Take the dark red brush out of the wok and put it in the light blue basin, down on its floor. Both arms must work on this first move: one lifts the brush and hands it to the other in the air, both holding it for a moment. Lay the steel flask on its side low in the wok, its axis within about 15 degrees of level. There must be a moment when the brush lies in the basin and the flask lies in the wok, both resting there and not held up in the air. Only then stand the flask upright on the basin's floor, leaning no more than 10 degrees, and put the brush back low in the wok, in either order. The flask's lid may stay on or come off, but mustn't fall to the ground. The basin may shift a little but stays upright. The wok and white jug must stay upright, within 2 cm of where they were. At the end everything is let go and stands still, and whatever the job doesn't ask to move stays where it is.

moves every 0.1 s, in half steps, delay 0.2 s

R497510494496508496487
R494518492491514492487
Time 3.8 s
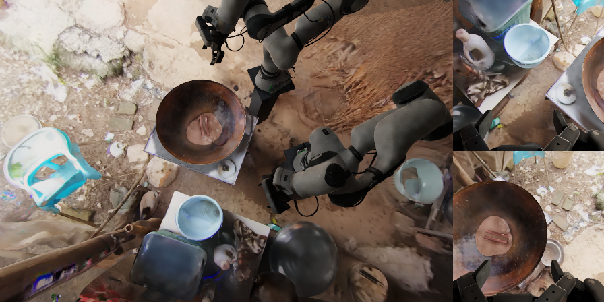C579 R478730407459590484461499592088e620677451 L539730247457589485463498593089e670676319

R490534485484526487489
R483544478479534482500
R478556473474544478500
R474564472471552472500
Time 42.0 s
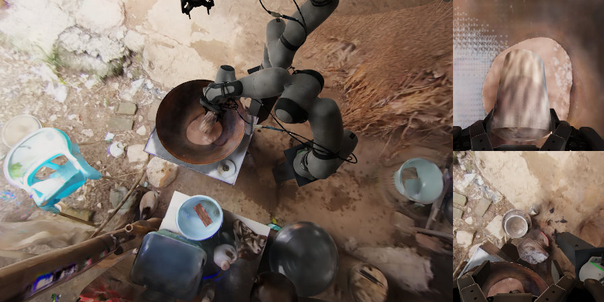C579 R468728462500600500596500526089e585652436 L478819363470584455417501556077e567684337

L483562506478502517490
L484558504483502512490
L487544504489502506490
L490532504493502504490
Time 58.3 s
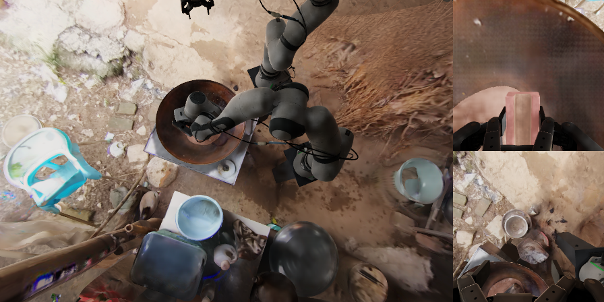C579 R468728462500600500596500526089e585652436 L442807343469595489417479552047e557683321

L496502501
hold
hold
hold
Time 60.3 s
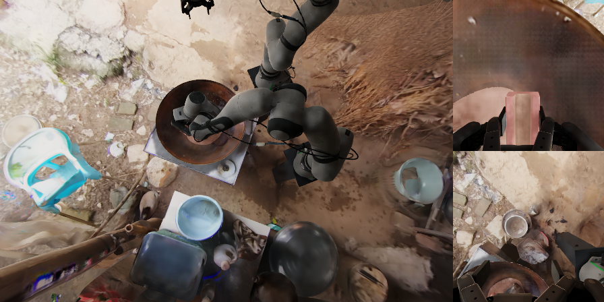C579 R468728462500600500596500526089e585652436 L441808344469594489417479552047e555684321

L499588499
L496594499
L492586500
L487576502
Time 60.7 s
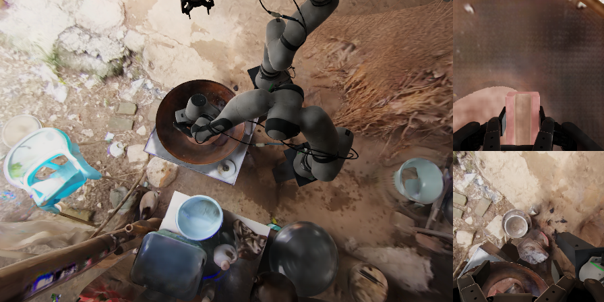C579 R468728462500600500596500526089e585652436 L443819343470595489418479553047e553689323

L484558504
L483546506
L483532506
L483522506
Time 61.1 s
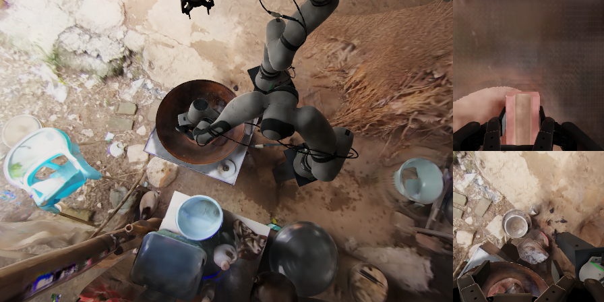C579 R468728462500600500596500526089e585652436 L443826343470595489418480553047e551693324

L484516504
L484512504
L486512503
L487514502
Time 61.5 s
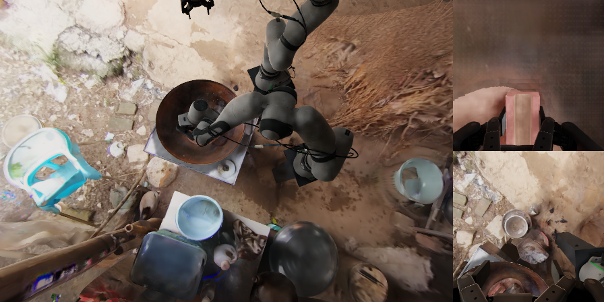C579 R468728462500600500596500526089e585652436 L442827343469595489418479553047e550694324

L490514502
L493512502
L496506501
hold
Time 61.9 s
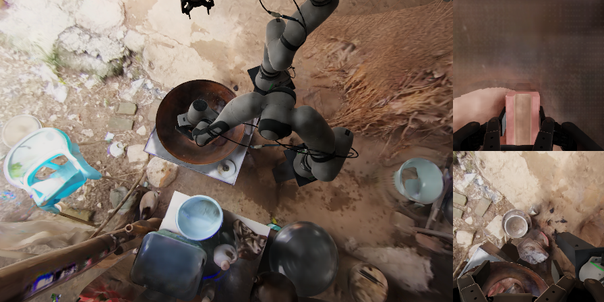C579 R468728462500600500596500526089e585652436 L441829343469594489417479552047e550696324

hold
L500496500
hold
L504498499
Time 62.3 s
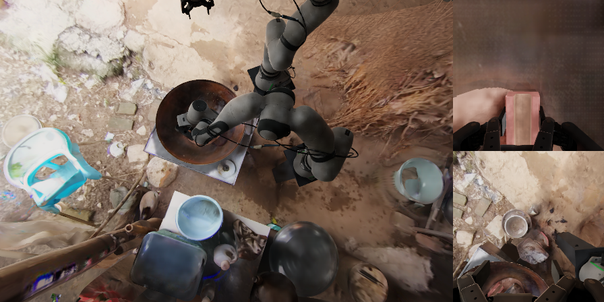C579 R468728462500600500596500526089e585652436 L441829343469594489417478552047e549697324

L504498499
L504498499
L504498499
L504498499
L504498499
L504498499
L504498499
L504498499
L504498499
L504498499
L504498499
L504498499
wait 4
